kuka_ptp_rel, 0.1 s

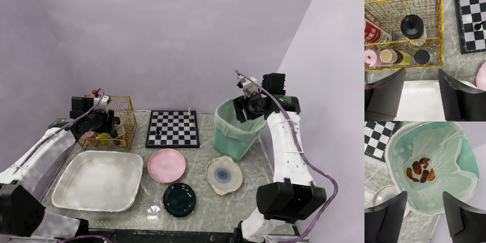R joints -7 95 113 -59 -14 -30, 424 -331 333, 76 15 -64, 39 -89 25, 64. L joints -3 84 76 -31 -2 5, 414 292 233, 79 -2 -61, -9 -99 -9, 57. Camera -99 -64 803, 70 0 -71, 3 -100 2

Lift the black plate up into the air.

R: PTP_REL {A1 -0.82, A2 -2.19, A3 -2.04, A4 -1.22, A5 -1.93, A6 1.02}
R: GRIP(52.3)
L: GRIP(57.3)
